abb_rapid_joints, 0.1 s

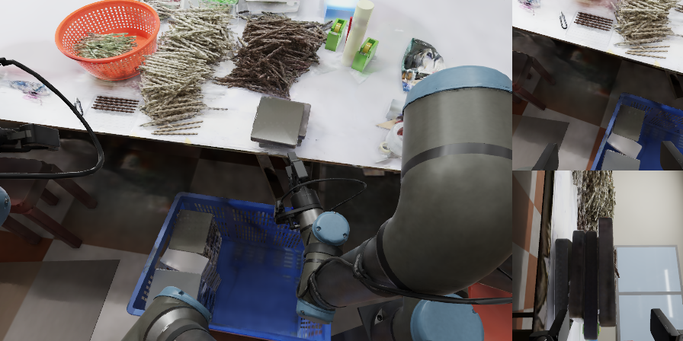R joints -27 -112 -147 -101 -29 90, 490 -144 74, 100 6 2, -2 0 100, 72. L joints -46 -53 -110 -84 72 40, 377 365 423, 50 1 -87, 0 -100 -2, 88. Camera 11 48 844, 52 -10 -85, -18 -98 0
T_ROB_R: MoveAbsJ [-26.6,-111.6,-147.2,-101.2,-28.6,89.8], vmax, fine, tool0;
T_ROB_R: g_MoveTo 71.9;
T_ROB_L: MoveAbsJ [-46.1,-53.4,-109.7,-84.3,71.7,40.3], vmax, fine, tool0;
T_ROB_L: g_MoveTo 87.6;

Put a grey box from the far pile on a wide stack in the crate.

T_ROB_R: MoveAbsJ [-29.0,-112.5,-144.3,-103.2,-29.6,89.8], vmax, fine, tool0;
T_ROB_R: g_MoveTo 46.1;
